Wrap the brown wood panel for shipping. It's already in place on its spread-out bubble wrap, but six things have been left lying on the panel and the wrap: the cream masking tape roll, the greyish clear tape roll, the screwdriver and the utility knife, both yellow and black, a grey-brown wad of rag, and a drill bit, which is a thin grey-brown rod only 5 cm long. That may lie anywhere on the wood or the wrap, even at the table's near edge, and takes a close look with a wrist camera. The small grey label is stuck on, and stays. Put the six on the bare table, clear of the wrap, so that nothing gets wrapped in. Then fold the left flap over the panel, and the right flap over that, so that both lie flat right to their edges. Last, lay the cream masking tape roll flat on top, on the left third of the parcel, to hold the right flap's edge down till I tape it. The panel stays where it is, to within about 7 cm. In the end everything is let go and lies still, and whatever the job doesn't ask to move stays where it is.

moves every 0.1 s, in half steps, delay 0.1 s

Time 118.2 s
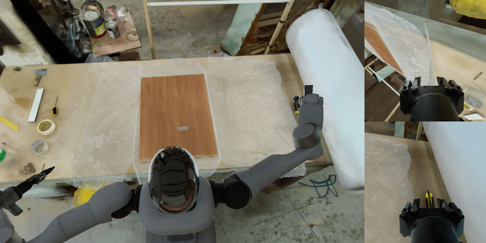C560 R688776454530572563595474484046e624690333 L327773337539552576418558503045e366688242

L501502560498500502493
L506500577500502500495
L504500546
L501498544
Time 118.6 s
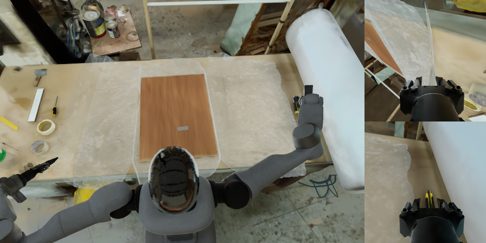C560 R688776454530572563595474484046e624690333 L327774348539553575418557502038e364689246

L494500558
L502500576
L500500546
L497498544
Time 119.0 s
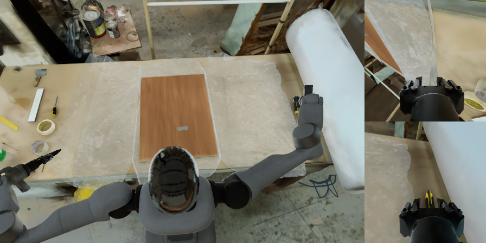C560 R688776454530572563595474484046e624690333 L327774360540553575418557502038e361692251

L493498560
L502498576502500502500
L499498546
L497496544504498502493
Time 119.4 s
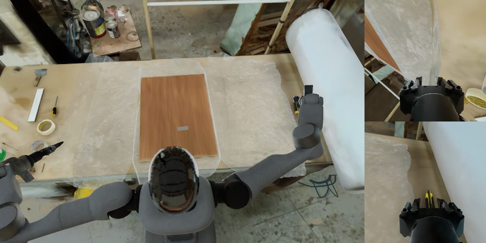C560 R688776454530572563595474484046e624690333 L327774371539554575418557502038e358696257

L495498562504496504493
L504498577506498504495
L504498548
L499498546504498502500
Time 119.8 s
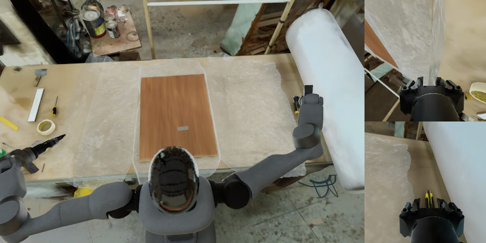C560 R688776454530572563595474484046e624690333 L327774383536553577416555502032e356699261

L493498560504496504500
L502496574506498504500
L500496546
L497496546504498504494
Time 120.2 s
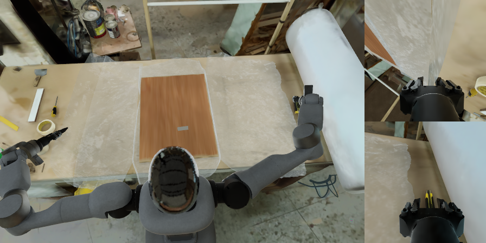C560 R688776454530572563595474484046e624690333 L328774394534551579415553502031e355702267

L493498562506496506494
L504498575506498504500
L500498546
L495496516502498500474
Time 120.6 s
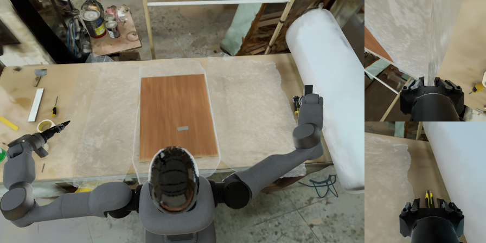C560 R688776454530572563595474484046e624690333 L328775406531550581413550503026e353705273

L492498501502498500474
L496500500500498502485
L500502498500500500493
L502500498500500500493
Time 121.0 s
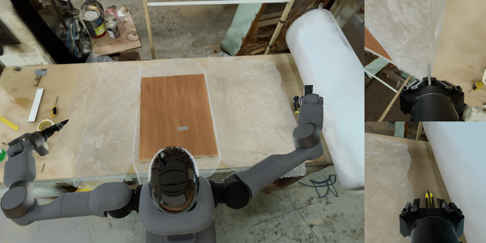C560 R688776454530572563595474484046e624690333 L327774408530550581413549502007e353706274

L500500498500500500494
L508452499500500502494
L516404497500500506494
L514426499
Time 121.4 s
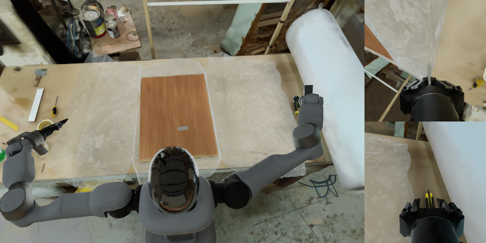C560 R688776454530572563595474484046e624690333 L328768407529550581413548502007e354705272

L506478500
hold
hold
hold
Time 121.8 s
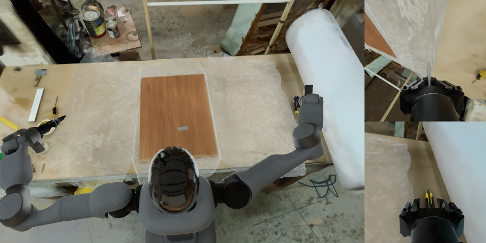C560 R688776454530572563595474484046e624690333 L329762407529550582412547502007e354704268

L514454501498500504494
L528406500498500506494
L538376503
L540382503502502504494
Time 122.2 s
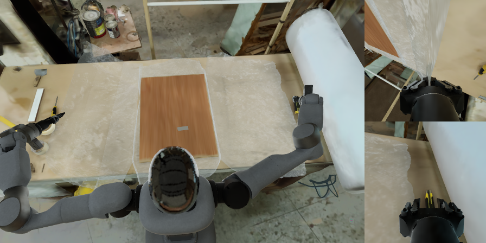C560 R688776454530572563595474484046e624690333 L333750407528552581411546501006e355703265

L546386503500502504494
L550386504e513416487
L558394504
L564402503498498504494
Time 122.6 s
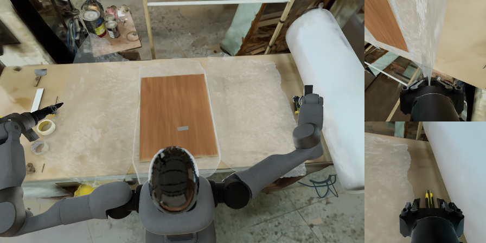C560 R688776454530572563595474484046e624690333 L342727408528552581411545501006e357694262

L574410504e533394490
L580414504e539398493
L586422505496500502494
L592426503
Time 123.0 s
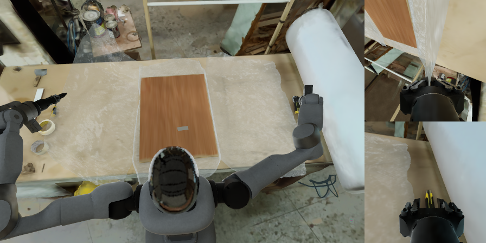C560 R688776454530572563595474484046e624690333 L357707409526553580410545499006e364673260

L600434504498500500494e556404496
L604440504e576384498
L588458503496500502494
L574476502
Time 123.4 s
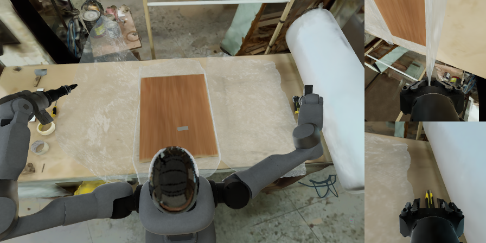C560 R688776454530572563595474484046e624690333 L377693410526554580411545498006e375656259

L568480501e556440502
L550484502e556444504
L550488502498500500494
L564488501498498496494
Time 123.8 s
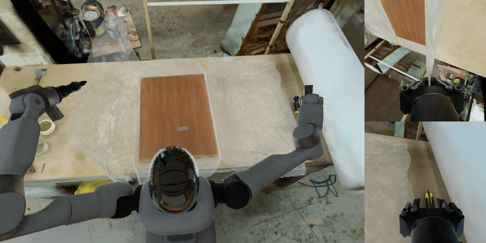C560 R688776454530572563595474484046e624690333 L389689410526555579411546497006e385645259

L574484502
L552492502e548464502
L554496502500500498494e550464504
L564496503
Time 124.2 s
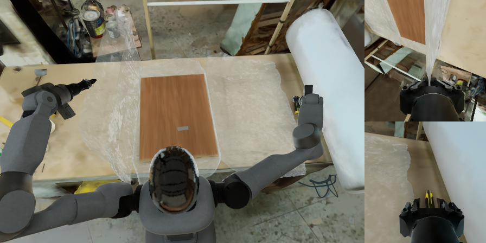C560 R688776454530572563595474484046e624690333 L401686411526555579412547497006e394638260

L574496502500498498494
L552496502
L552498502500500498494
L566500503
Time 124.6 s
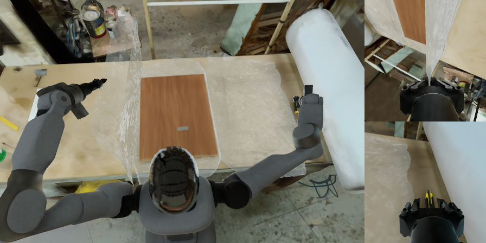C560 R688776454530572563595474484046e624690333 L414686411526555580413549495006e402633260

L576500502500500500494
L556500502
L556504502
L566510501502498498494
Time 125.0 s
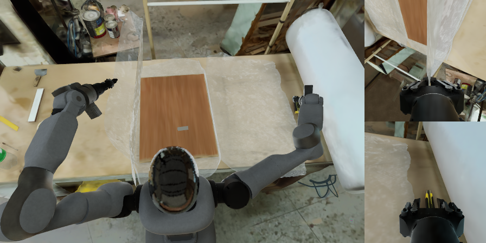C560 R688776454530572563595474484046e624690333 L426686412526555580413549494006e408630261

L574512502
L554508500
L554514500
L566520501500500500494e501496512
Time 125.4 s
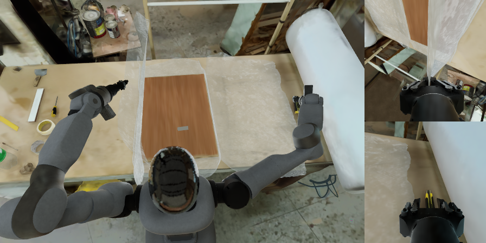C560 R688776454530572563595474484046e624690333 L437689412525554580413550493006e414628262

L574524502e497496518
L552518500500500500494
L550522500
L560530501e500494524
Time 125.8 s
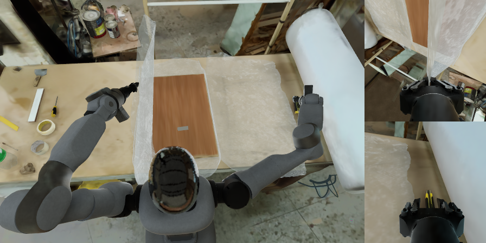C560 R688776454530572563595474484046e624690333 L449693412524555580413549492006e415627265

L568534501502500500494e493496534
L548524500
L548526500502500504494
L558534500
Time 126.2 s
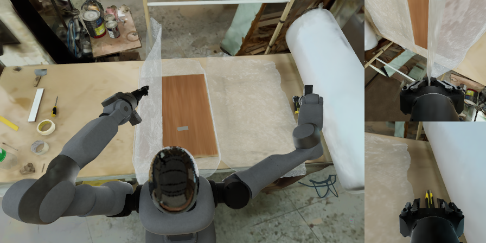C560 R688776454530572563595474484046e624690333 L461700412523554581413549492006e416625272

L564540501500500506494e500494552
L546528501e476502546
L546530501500502504494
L552538500502502506494
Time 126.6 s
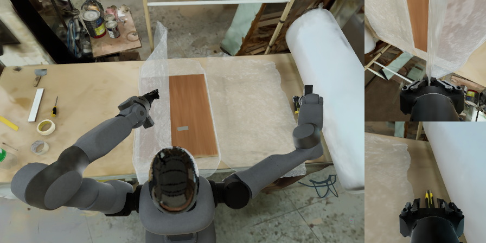C560 R688776454530572563595474484046e624690333 L470707413520555581411546491006e418624279

L558544500502500506494e517496563
L542532501e489504559
L542534501500502504494
L548542502501500508494
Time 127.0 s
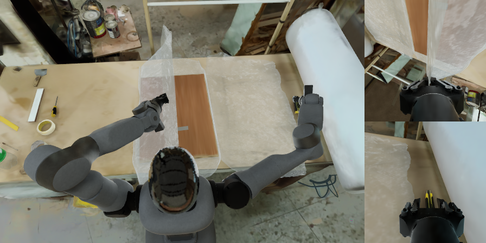C560 R688776454530572563595474484046e624690333 L479715413518555581410542491006e422623290

L554550500501500510494e534504575
L540534501501502508494e501512568
L540534503500502506494
L546544503499500510494
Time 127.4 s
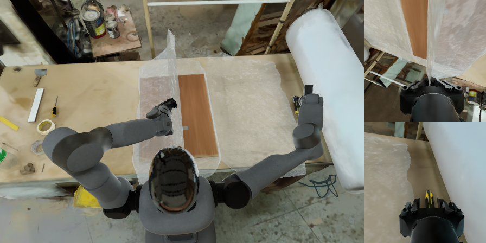C560 R688776454530572563595474484046e624690333 L487724413514556581407535492006e428624303

L552552502501500512494e553516572
L538536503501500508494e519520566
L536536503499500508494
L542546503501500514494
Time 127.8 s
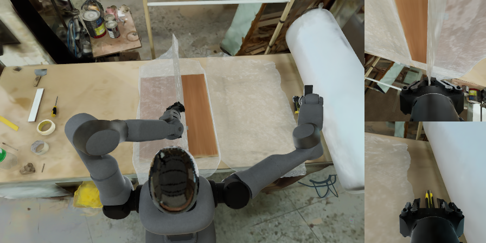C560 R688776454530572563595474484046e624690333 L495734413509557581404528491006e436627316

L546556503501500516494e516554612
L536540503499500508494e495550592
L534540503500500506494
L536550503499500512494
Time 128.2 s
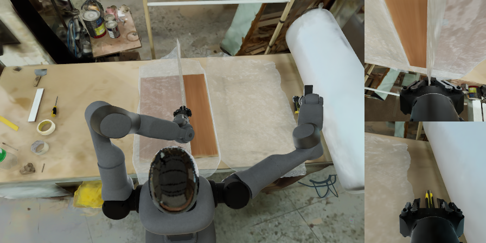C560 R688776454530572563595474484046e624690333 L502744413503558581402517492006e440637333

L540564503499500516494e496620628
L530544502499498510494e493600594
L526548500491500491524
L528558500485502481524
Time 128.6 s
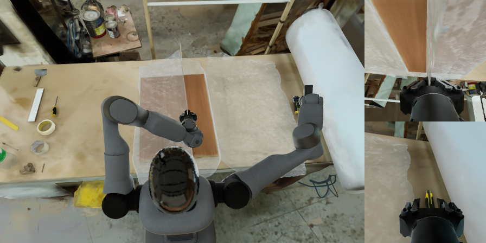C560 R688776454530572563595474484046e624690333 L508755413498559581401508492009e440656353

L524566502483500483518
L542542505486500479515e465578543
L562520507488502475511e463584541
L560512505488500475507
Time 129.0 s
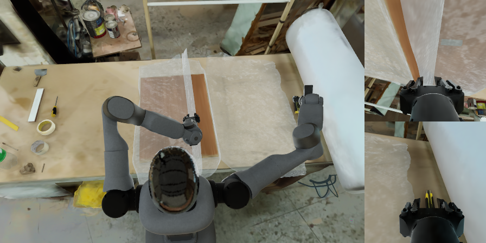C560 R688776454530572563595474484046e624690333 L516765413509566574403521493035e434668361

L562518505490502477500
L562524509490502477500
L554528506490502479500e484584527
L530514506495500486500e480574521
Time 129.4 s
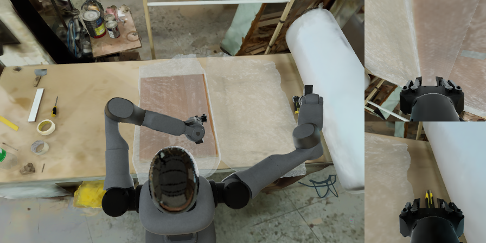C560 R688776454530572563595474484046e624690333 L529769414522569569407536494039e431680366

L513468489489500487500
L516420473485506485500
L511434487493504489500
L502480496
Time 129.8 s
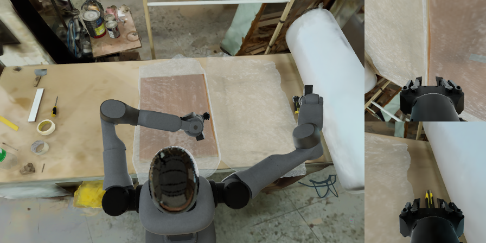C560 R688776454530572563595474484046e624690333 L533761412531571563411545493039e424686367

L500504496
hold
hold
hold
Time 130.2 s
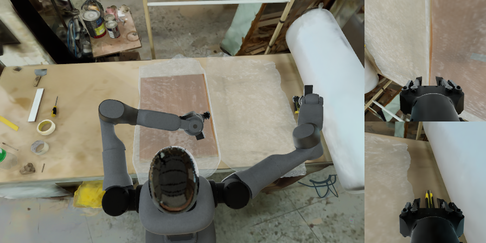C560 R688776454530572563595474484046e624690333 L533760411531572562411545493039e423685366

hold
L492504505500498500500e498500500
L470510520498492502500e490496497
L439520539494482504500e481490493
L407526563490474505500e471484488
L376530577488466505500e461482483
